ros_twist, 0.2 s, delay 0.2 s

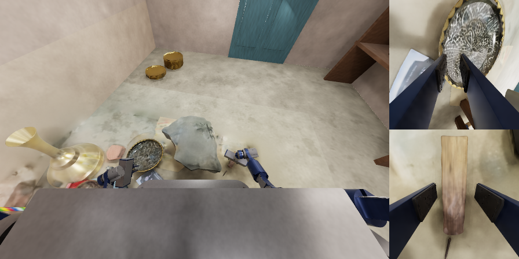R 513 -315 28, 28 -17 -94, -51 -86 0, 63. L 423 399 104, 48 -3 -88, 87 -9 48, 21. Base. Camera 120 -1 973, 59 -1 -81, 0 -100 1

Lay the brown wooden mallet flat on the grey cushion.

right_twist: {linear: {x: 0.004, y: -0.005, z: -0.005}, angular: {x: 0.00, y: 0.00, z: 0.03}}
right_gripper: {position: 0.020}
left_twist: {linear: {x: 0.000, y: 0.000, z: 0.000}, angular: {x: 0.00, y: 0.00, z: 0.00}}
left_gripper: {position: 0.020}
cmd_vel: {linear: {x: 0.000, y: 0.000}, angular: {z: 0.00}}
